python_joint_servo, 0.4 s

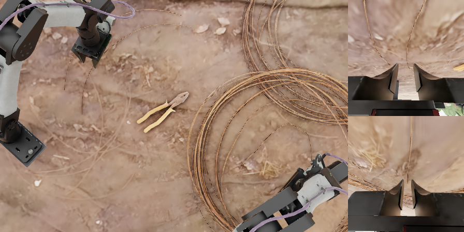R joints -18 145 100 -48 -9 -15, 392 -415 221, 0 17 -99, -5 -98 -17, 19. L joints 4 125 73 -39 0 -12, 330 325 259, -2 0 -100, 27 -96 0, 41. Camera 68 -258 1570, 22 19 -96, 65 -76 0
right.servo_j([-0.308, 2.537, 1.747, -0.833, -0.166, -0.264])
right.gripper.move(0.019)
left.servo_j([0.067, 2.189, 1.276, -0.681, 0.002, -0.203])
left.gripper.move(0.041)

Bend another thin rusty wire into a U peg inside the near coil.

right.servo_j([-0.305, 2.391, 1.817, -1.071, -0.165, -0.262])
right.gripper.move(0.020)
left.servo_j([0.064, 2.265, 1.206, -0.523, 0.004, -0.198])
left.gripper.move(0.040)
